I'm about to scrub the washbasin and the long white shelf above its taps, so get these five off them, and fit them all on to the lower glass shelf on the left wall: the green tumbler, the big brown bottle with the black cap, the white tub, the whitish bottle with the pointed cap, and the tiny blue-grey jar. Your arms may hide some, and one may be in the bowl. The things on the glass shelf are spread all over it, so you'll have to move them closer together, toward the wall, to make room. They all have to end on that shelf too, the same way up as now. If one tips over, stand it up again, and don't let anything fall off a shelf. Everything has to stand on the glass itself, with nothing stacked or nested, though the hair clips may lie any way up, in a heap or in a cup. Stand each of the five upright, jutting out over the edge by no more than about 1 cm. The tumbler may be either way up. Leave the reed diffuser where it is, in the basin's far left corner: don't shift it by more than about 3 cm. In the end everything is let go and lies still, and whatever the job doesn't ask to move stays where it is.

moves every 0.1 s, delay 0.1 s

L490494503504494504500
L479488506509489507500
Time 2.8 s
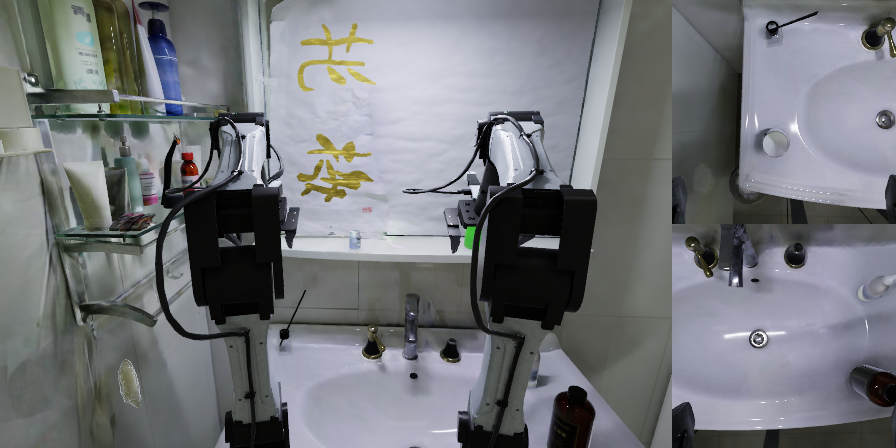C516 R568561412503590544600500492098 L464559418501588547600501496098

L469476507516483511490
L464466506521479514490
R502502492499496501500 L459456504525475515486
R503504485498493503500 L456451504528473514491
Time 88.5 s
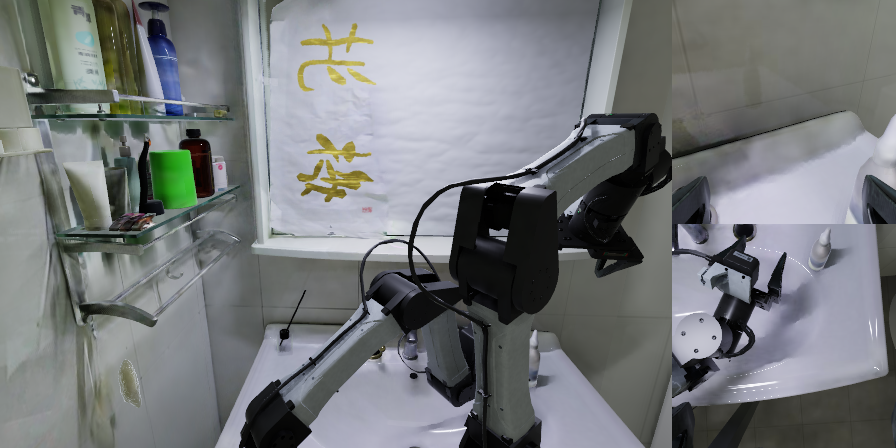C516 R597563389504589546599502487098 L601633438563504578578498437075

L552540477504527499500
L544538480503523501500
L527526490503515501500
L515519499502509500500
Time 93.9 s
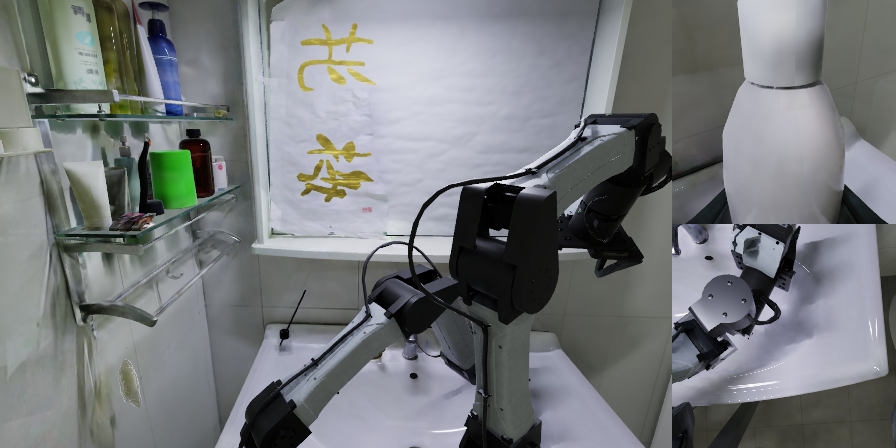C516 R597563389504589546599502487098 L597618447547511587588505452040

L419427502502469497490
L417428500503470496490
L417429496503471496490
L416432494504471497490
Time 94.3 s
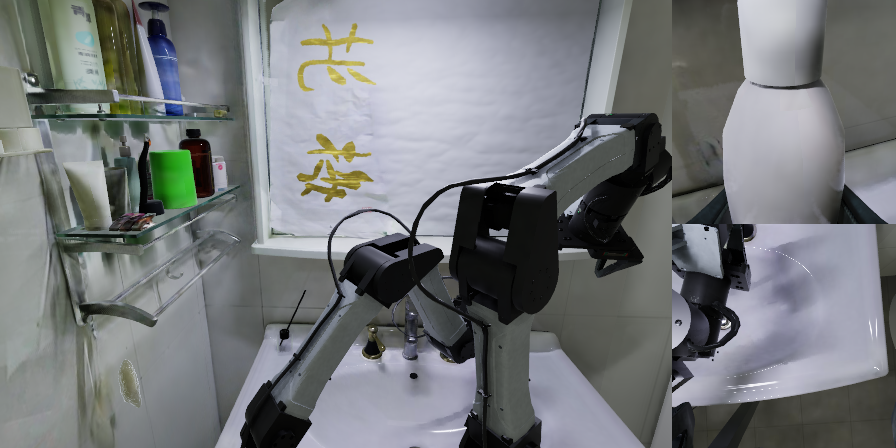C516 R597563389504589546599502487098 L575602445523511597597508476040

L415436492504471497490
L414440490504472500490
L413443487503472502490
L412445485503473503490
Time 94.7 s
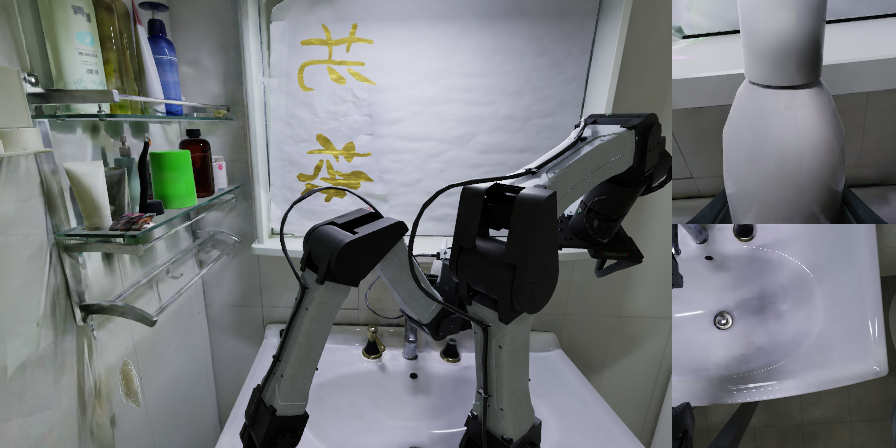C516 R597563389504589546599502487098 L551586443498507600600510501040

L412447484503473503490
L412450482503473503490
L414453480503474503490
L414456478502474503490
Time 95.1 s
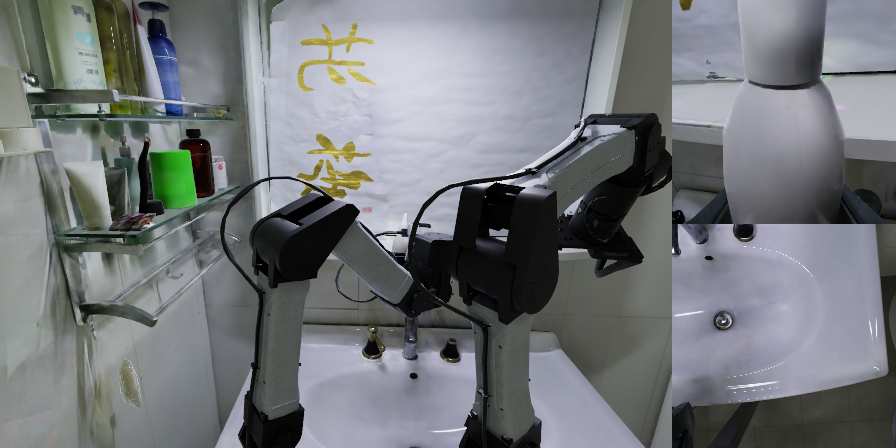C516 R597563389504589546599502487098 L529573440477504597597511523040

L415457476501475503490
L415458474501475503490
L416460472501475503490
L418462471500476503490
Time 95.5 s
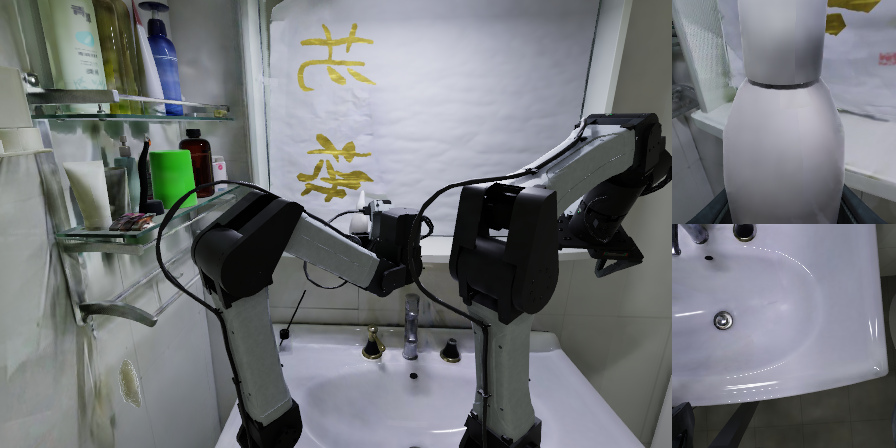C516 R597563389504589546599502487098 L504559434454501589588510546040

L420463470499476503490
L421459468500477502490
L423456466500477501490
L425456464501478501490
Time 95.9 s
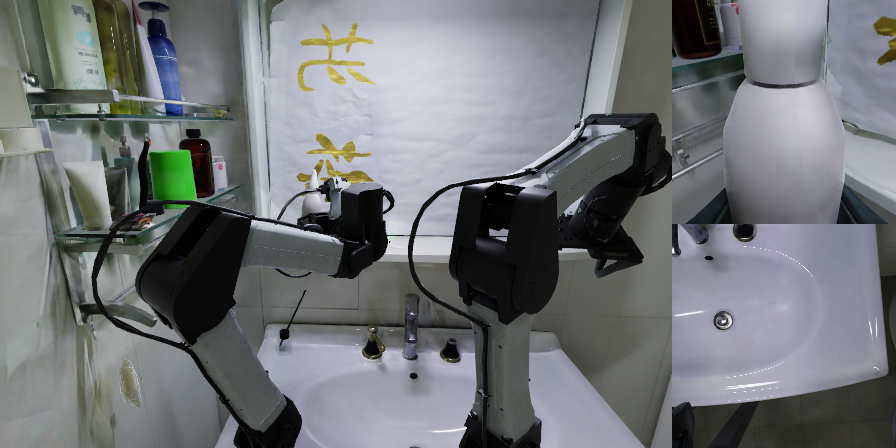C516 R597563389504589546599502487098 L479547427433499574574508567040

L427456463501479501490
L429457463502481502490
L432456464502483502490
L438458463503484502490
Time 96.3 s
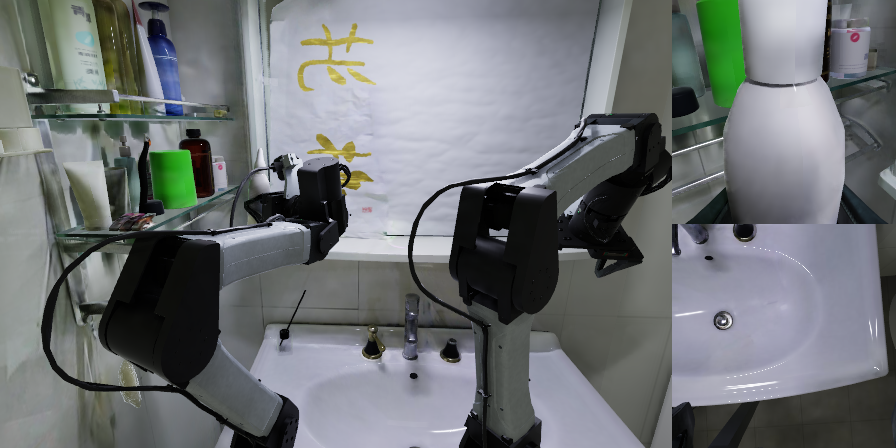C516 R597563389504589546599502487098 L454535417416497554554506584040

L442459463503484503490
L453466466503486503490
L461471469502488503490
L474476476503493502490
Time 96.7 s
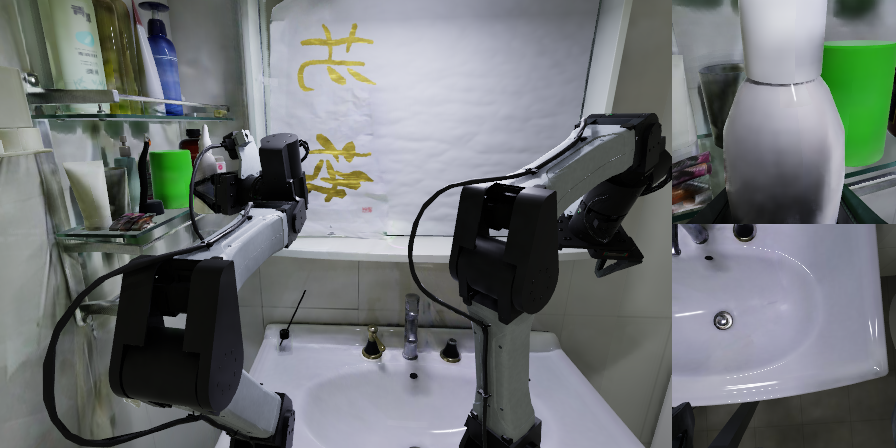C516 R597563389504589546599502487098 L435525406406494533532504595040

L481479479503495501490
L491488487503498500490
L497496493503498499490
L500499496503500499490
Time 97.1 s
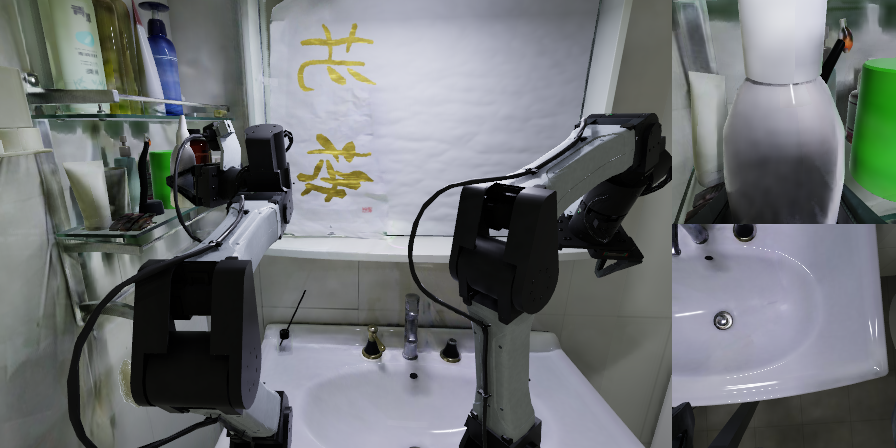C516 R597563389504589546599502487098 L431523404404494528528504596040

L500498495503500499490
L500496493504500500490
L500496492504500500490
L500496492504500500490
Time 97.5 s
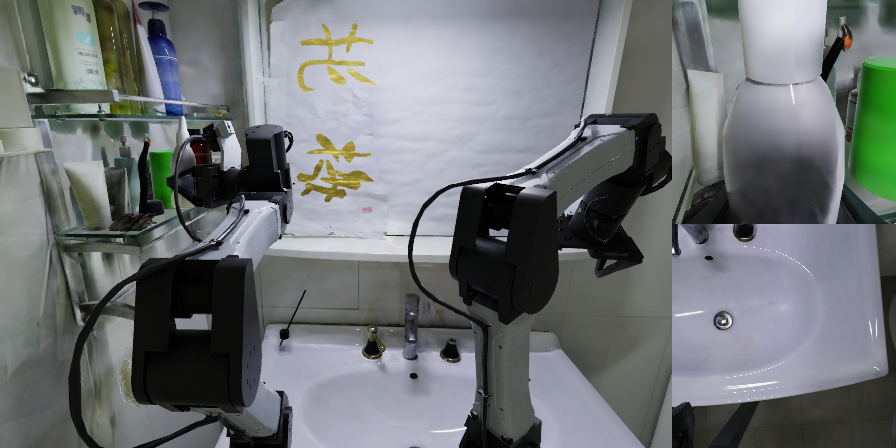C516 R597563389504589546599502487098 L431523404404494528528504596040

L500497493
L500498493
L500498493
L500498493
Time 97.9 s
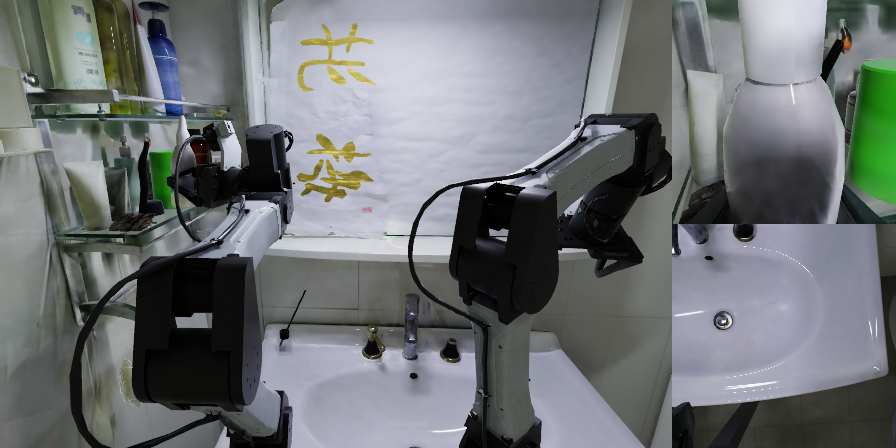C516 R597563389504589546599502487098 L431524404404494528528503596040

L500498493
L500498493
L500498493
L500497494
L500498497
hold
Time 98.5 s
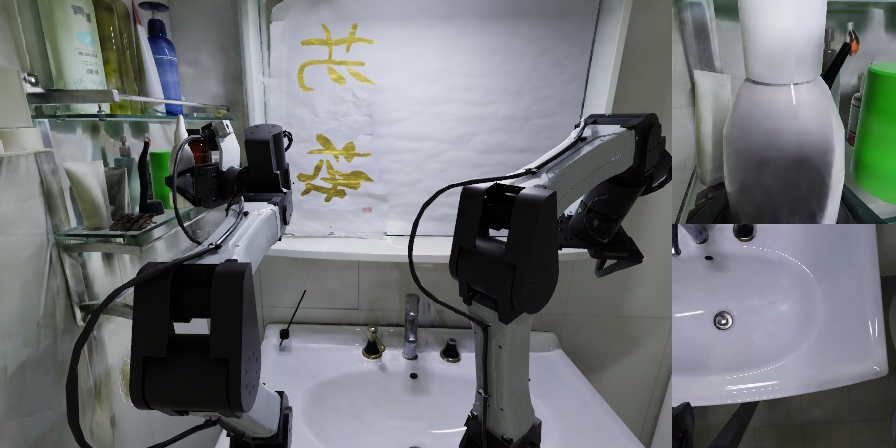C516 R597563389504589546599502487098 L431523403404493527527501596040

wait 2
L496498508501505501490
L491496516503510502490
L482510521501510500490
L477522523499510497490
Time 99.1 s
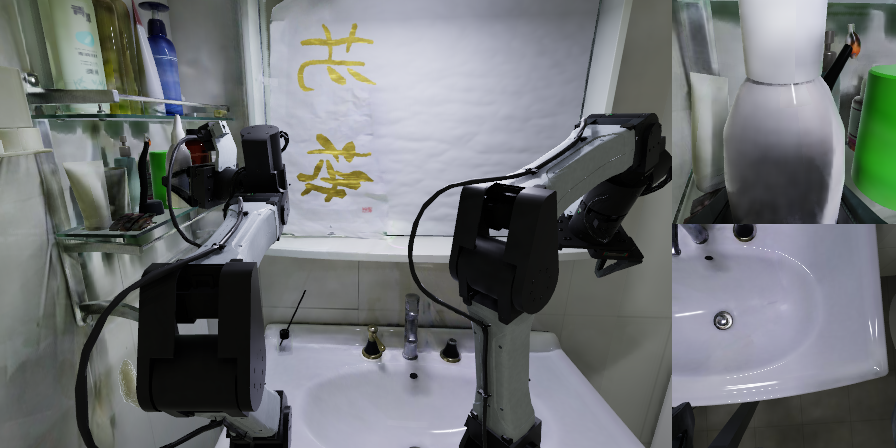C516 R597563389504589546599502487098 L427524404405492529529501596040

L476523518498507493490
L476521515498506489490
L479510512499504490490
L481496507503503492490
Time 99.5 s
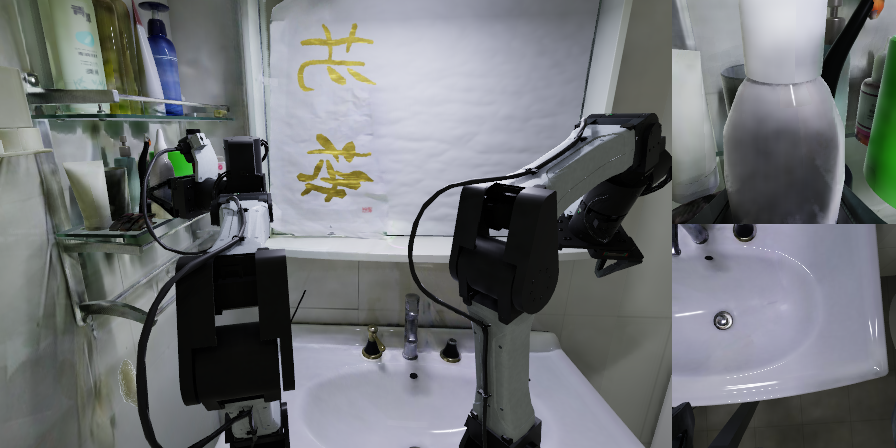C516 R597563389504589546599502487098 L418530408405501530530504595040

L487495503505502496490
L491500501506500499490
L496501502505501500490
L498500502504501500490
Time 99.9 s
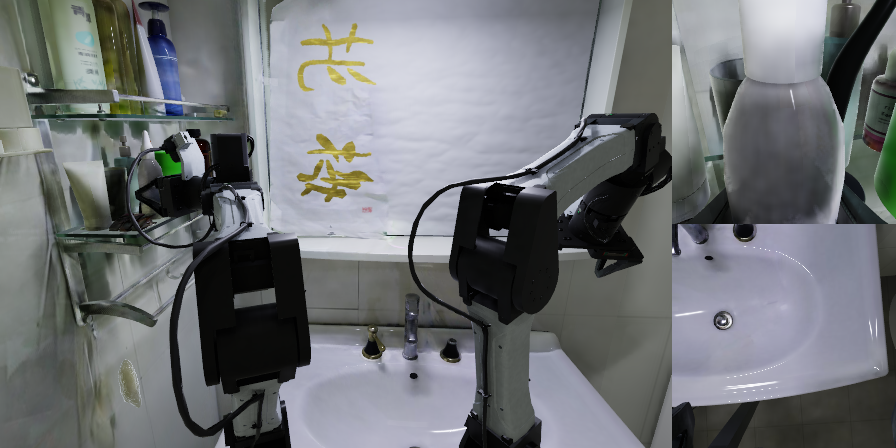C516 R597563389504589546599502487098 L415530408405502530530502595040

L499499499502500500490
L499500497500498499490
L499499497
L499499497
L500499498
L500499498
L500499498
L499499497
L499499497
L499500498
L499499498
L499499498
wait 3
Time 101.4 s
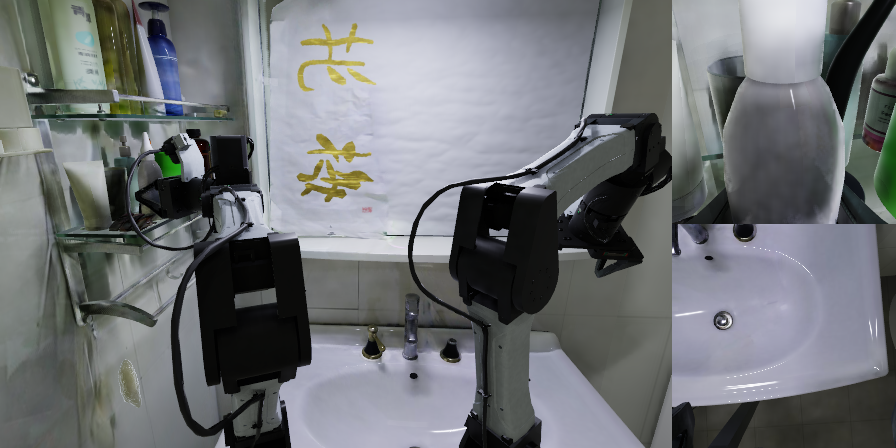C516 R597563389504589546599502487098 L415530408405502530530502595040

hold
hold
hold
hold
